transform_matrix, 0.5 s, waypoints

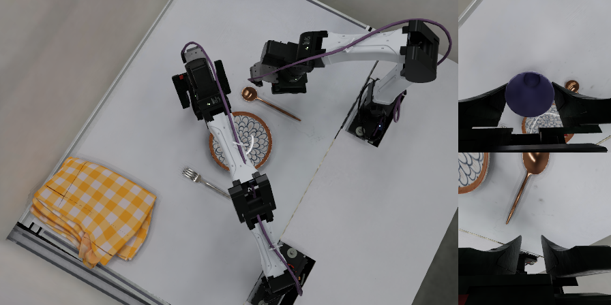R 253 -213 99, 13 10 -99, 58 -81 0, 44. L 483 -62 99, 50 -40 -76, -63 -78 0, 96. Camera 201 229 1224, 10 -14 -98, -86 -51 -1
right matrix: 0.801 0.584 0.129 0.253 0.576 -0.812 0.098 -0.213 0.162 -0.004 -0.987 0.099; gripper: 0.044
left matrix: 0.594 -0.628 0.503 0.483 -0.481 -0.778 -0.404 -0.062 0.646 -0.002 -0.764 0.099; gripper: 0.096

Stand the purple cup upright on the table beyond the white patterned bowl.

right matrix: 0.801 0.585 0.128 0.253 0.576 -0.811 0.100 -0.213 0.162 -0.006 -0.987 0.099
left matrix: 0.584 -0.633 0.508 0.451 -0.483 -0.774 -0.410 -0.027 0.653 -0.006 -0.758 0.166
